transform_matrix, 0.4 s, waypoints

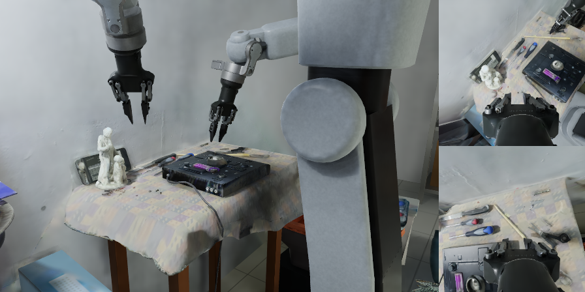R 462 -169 63, 19 18 -96, -12 -97 -21, 35. L 399 182 190, 27 -32 -91, -76 -65 0, 28. Camera -238 682 352, 60 -75 -27, -78 -63 0
right matrix: 0.974 -0.122 0.192 0.462 -0.158 -0.970 0.183 -0.169 0.164 -0.208 -0.964 0.063; gripper: 0.035
left matrix: 0.588 -0.762 0.272 0.399 -0.691 -0.648 -0.320 0.182 0.420 0.000 -0.907 0.190; gripper: 0.028

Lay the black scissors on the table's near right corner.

right matrix: 0.933 0.312 0.178 0.455 0.279 -0.941 0.191 -0.205 0.227 -0.128 -0.965 0.064
left matrix: 0.587 -0.763 0.273 0.399 -0.692 -0.647 -0.320 0.182 0.421 -0.001 -0.907 0.190
